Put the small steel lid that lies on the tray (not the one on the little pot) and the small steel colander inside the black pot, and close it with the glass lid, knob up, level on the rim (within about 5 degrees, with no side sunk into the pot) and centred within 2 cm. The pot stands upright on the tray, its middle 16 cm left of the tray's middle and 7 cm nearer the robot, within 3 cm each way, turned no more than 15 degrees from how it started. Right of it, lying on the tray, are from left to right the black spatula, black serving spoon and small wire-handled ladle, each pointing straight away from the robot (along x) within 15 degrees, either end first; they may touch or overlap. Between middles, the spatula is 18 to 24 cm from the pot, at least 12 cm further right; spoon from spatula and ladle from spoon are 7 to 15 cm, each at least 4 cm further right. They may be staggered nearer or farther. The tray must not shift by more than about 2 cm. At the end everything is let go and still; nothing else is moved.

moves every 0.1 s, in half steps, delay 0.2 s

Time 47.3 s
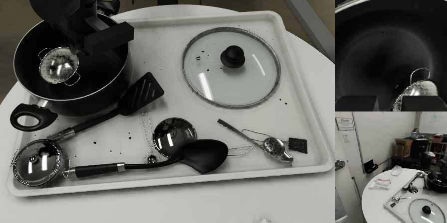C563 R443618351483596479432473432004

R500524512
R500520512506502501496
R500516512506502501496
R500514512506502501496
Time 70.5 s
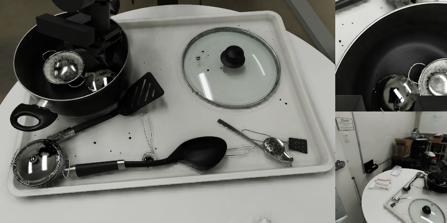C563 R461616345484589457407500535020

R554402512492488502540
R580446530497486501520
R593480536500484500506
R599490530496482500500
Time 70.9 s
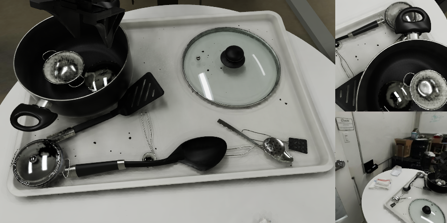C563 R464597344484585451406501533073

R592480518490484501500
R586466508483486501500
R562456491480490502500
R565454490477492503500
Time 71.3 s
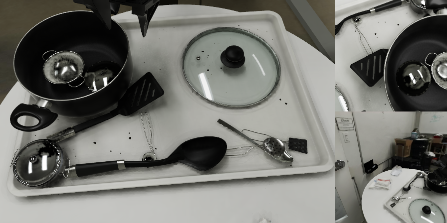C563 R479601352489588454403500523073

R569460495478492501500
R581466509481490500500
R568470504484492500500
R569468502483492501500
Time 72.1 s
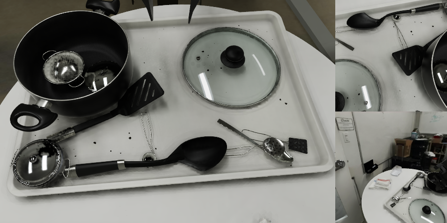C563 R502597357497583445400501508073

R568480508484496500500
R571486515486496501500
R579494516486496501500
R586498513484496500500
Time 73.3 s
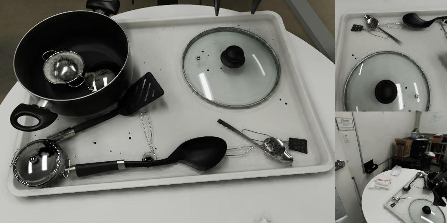C563 R534600362506576435400502494073

R511538516
R512534514
R512528512
R507530511499504502500
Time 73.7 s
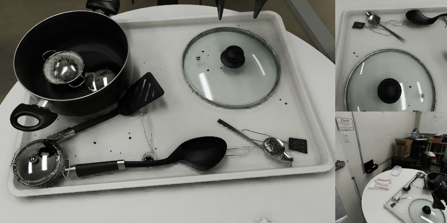C563 R536604363505576436400502494073

R503532511
R500532512
R500530512
R500524512
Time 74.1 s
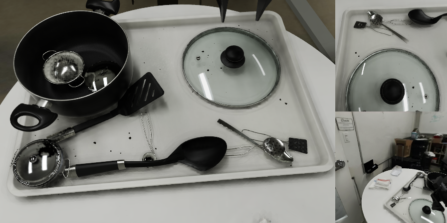C563 R537605363505576435400502494073

R500520512
R500518512
R500518512
R499518513
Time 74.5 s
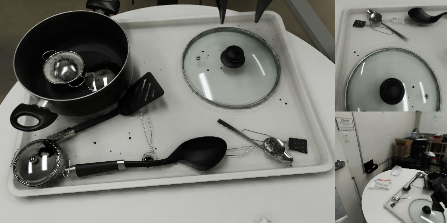C563 R537606363505576435400502495073

R500518512
R498512508
R499504502
hold
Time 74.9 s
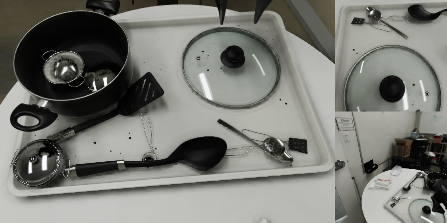C563 R537609365504577436400501496073

R500496496
hold
hold
hold
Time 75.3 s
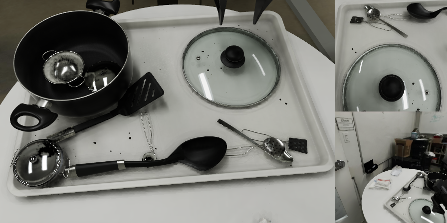C563 R537609365503576435400501496073

R500504493
R501510487
R499522474
R501530461
R504532451
R501528449
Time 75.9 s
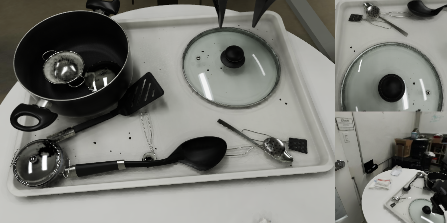C563 R537613364503577436400500496073

R499514460
R499512467
R502510471
R503512472497494498500
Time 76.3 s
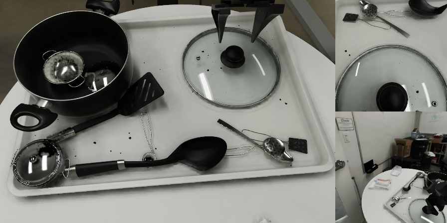C563 R537618359502577436400501498073

R501512475498494499500
R499512478
R501510479
R501508479
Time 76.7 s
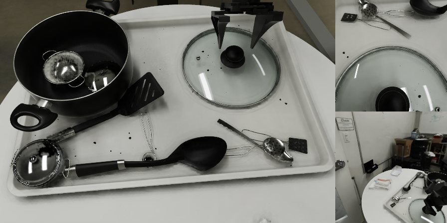C563 R537621357502577436400501497073

R501508482
R500508481
R500504481
R499500483
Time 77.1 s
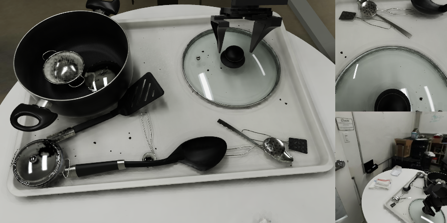C563 R538623356502577436400501497073

R500496484
R500494484
R502494485
R501494487
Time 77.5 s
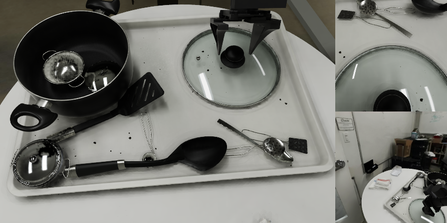C563 R537624356502577436400501497073

R500496488
R499498495
hold
hold
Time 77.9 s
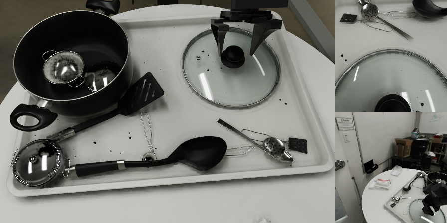C563 R537623354504576435400501496073

hold
hold
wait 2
R502500501500500500460
R502500501500500500460
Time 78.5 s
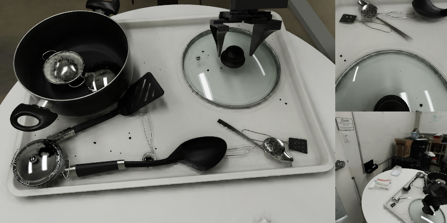C563 R537623354504576435400501495067

R502500501500500500460
R502500501500500500460
R502500501500500500460
R502500501500500500460
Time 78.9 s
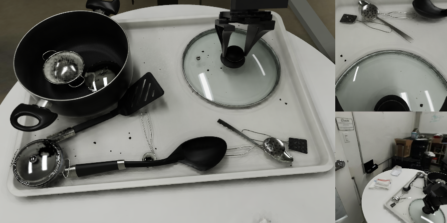C563 R537623354504576435400501495046

R500492500
R498484499
R499466497
R500448496
R499422497
R501396498
R501364494
R501336482490502497460
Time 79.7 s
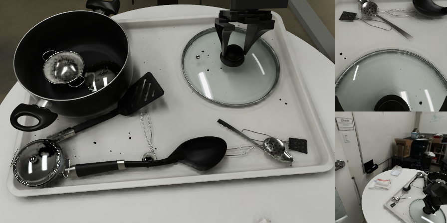C563 R537622357503579439400500495044

R504348470483502494460
R492340460479502492460
R476342459478502494490
R451338465482502496490
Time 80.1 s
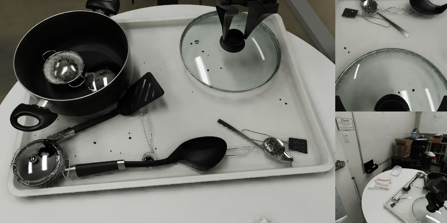C563 R536611358503581442400500494044

R458358465482502496490
R456352464480502497490
R467364466480500497490
R471368471482498496490
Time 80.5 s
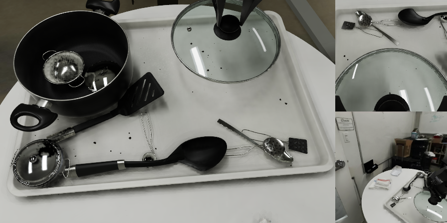C563 R527599357502582443400500497043

R488376467479496496490
R499384460475496494490
R504392455473498495490
R509396454473498495490
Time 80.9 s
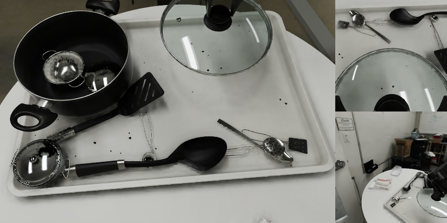C563 R524596359502584445400499496043

R508398456473500495490
R506398455473500495490
R506400455473500495490
R505414461475500494490
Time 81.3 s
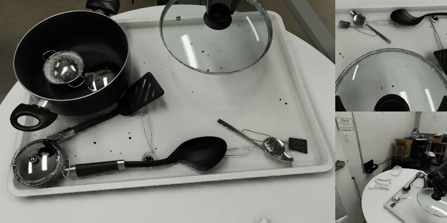C563 R524592357503582443400500495043

R503442472483502497490
R499476486491502499490
R499504495
R495518504
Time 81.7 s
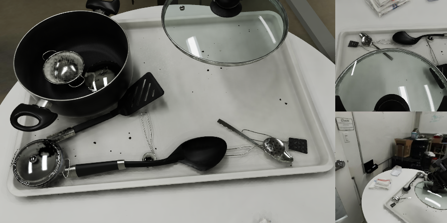C563 R526581352505576435400502495043

R495518504
R497518505
R497518505
R497518505
R499518506
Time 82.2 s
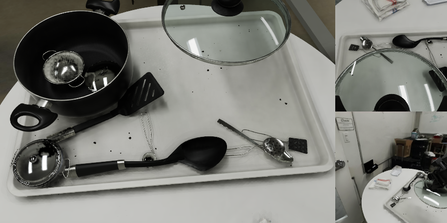C563 R525581352504576435400501495043

R499518506
R500516504
R501512503
R500510500
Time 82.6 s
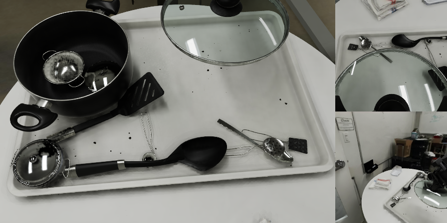C563 R525582353504576435400501495043

R500508500
R500506500
hold
hold
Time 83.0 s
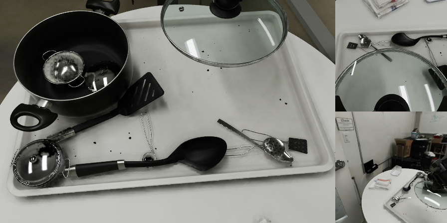C563 R525583353504577436400501495043

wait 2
R489498498
R476498497
R448498494
R425498492
R433498494
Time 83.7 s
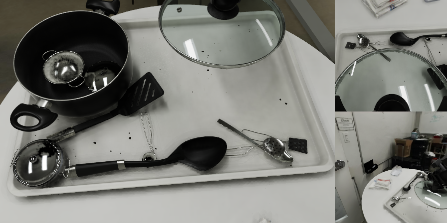C563 R522584352503577436400501497043

R430494495
R436490494498492499490
R441488492498490499490
R440488491498488499490
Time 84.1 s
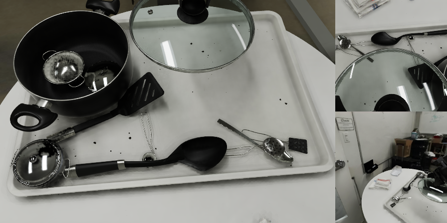C563 R507585351499577437400499501043

R431488491498490499490
R432488489498490499490
R428488487498490499490
R430488483498488499490
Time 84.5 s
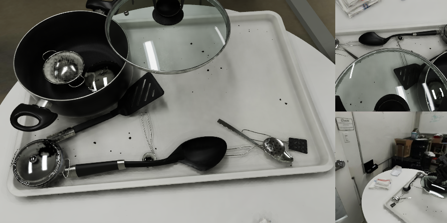C563 R492585351499578437400499501043

R437486480498488499490
R436486482498488499490
R434486485499488497490
R439490489501488498490
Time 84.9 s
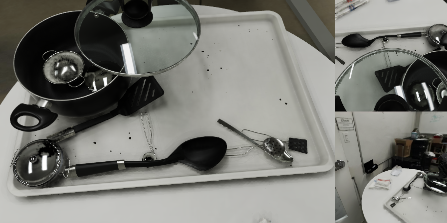C563 R480585348498577436400498501043

R434492490502488497490
R432492492504488498490
R440492491504488498490
R437494492502488497490
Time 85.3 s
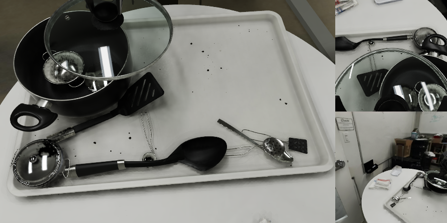C563 R464585346498576435400498501043

R443498493502488497490
R461500495503488495490
R472508497503488495490
R486512496503488495490
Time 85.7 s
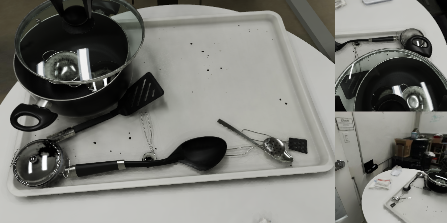C563 R453586345497576435400497501043

R491514495501488494490
R499512495501490494490
R501506494501490494490
R500500493499490495490
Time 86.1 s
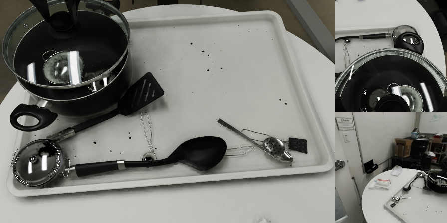C563 R448591345498578437400497500043

R496496491498492496490
R495494492498492496490
R497496489498492496490
R498496487496492495490
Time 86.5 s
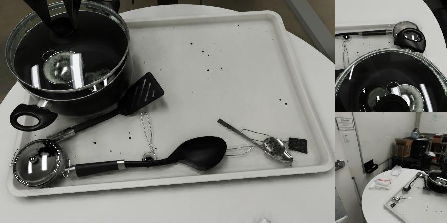C563 R447593345498578438400497499043

R503492490496492495490
R506488490496492495490
R509484489496492495490
R509484489496492495490
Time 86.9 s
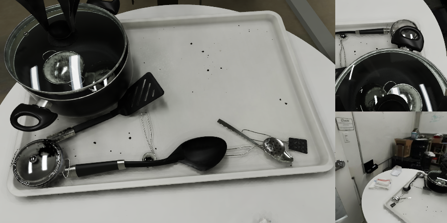C563 R445594345499578438400497499043

R509484489496492495490
R509484489496494495490
R508486491497494498490
R508492495
R506498501
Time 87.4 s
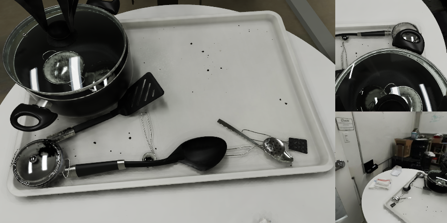C563 R446592343501577436400498497043

R507500504
R504500505
hold
hold
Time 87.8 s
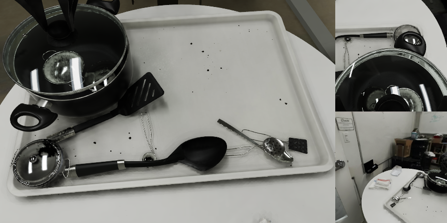C563 R446593344502577436400499496043

hold
hold
R501498498
hold
R501498498
R499498497
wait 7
R501498498
R501500498
R504502498
R504500498
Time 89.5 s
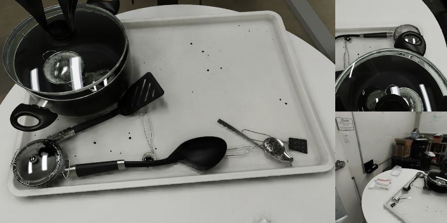C563 R446592344502577436400499496043

R504500498
R504500498
hold
hold
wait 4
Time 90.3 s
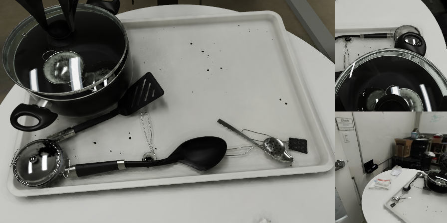C563 R446592343501577436400498496043

R501506503
R501510503501500498490
R502516504504500498490
R503524507
R503528507507500497490
R505530508507500497490
R505530508507500497490
R504526509
R503522507
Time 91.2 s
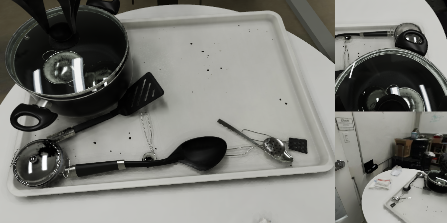C563 R447595344502578438400499496043

R503524507
R503528507
R503532507
R503530507
R503528507
R501522505
